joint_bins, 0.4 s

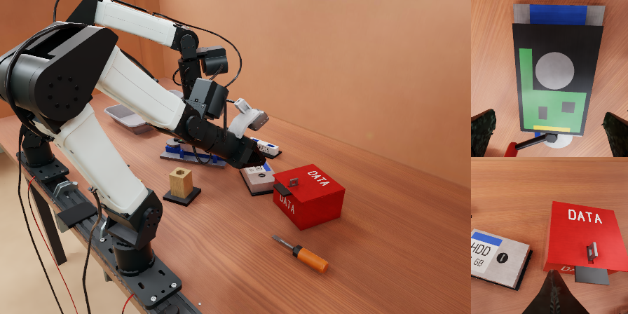R joints 14 68 25 5 27 11, 325 -251 131, 78 -29 -55, -27 -95 13, 0. L joints -30 122 102 -65 0 32, 380 43 103, 8 -3 -100, -87 -49 -5, 91. Camera -183 -695 521, 60 62 -50, 72 -70 0

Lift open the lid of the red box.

138 155 96 192 168 166 0 128 128 128 128 128 128 255
